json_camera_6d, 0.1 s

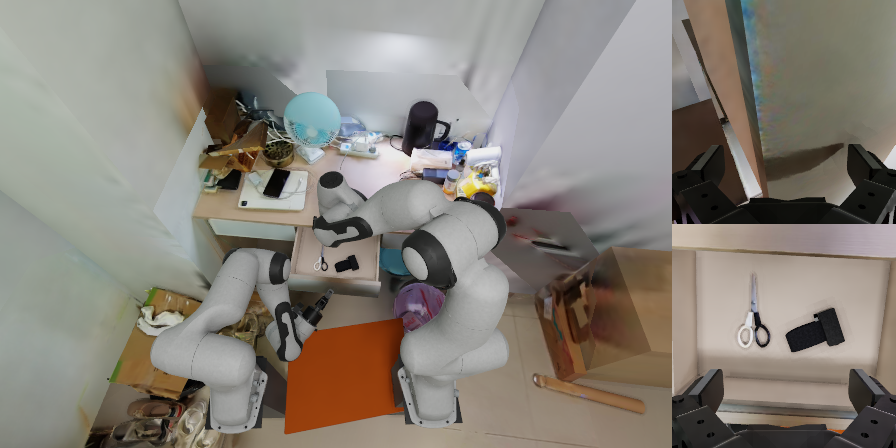R -9 33 1263, 1 49 87, 100 3 -3, 85. L -16 274 1424, 62 -78 3, -7 -10 -99, 85. Camera 1215, -2 -54 -84
{"right": {"position": [-0.009, 0.033, 1.263], "rotation": [0.046, -0.873, 0.486, 0.999, 0.034, -0.034], "gripper": 0.085}, "left": {"position": [-0.016, 0.274, 1.424], "rotation": [-0.783, -0.612, 0.114, -0.069, -0.098, -0.993], "gripper": 0.085}}

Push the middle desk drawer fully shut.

{"right": {"position": [-0.011, 0.032, 1.265], "rotation": [0.048, -0.872, 0.487, 0.999, 0.036, -0.033], "gripper": 0.085}, "left": {"position": [-0.014, 0.249, 1.441], "rotation": [-0.784, -0.608, 0.124, -0.071, -0.111, -0.991], "gripper": 0.085}}
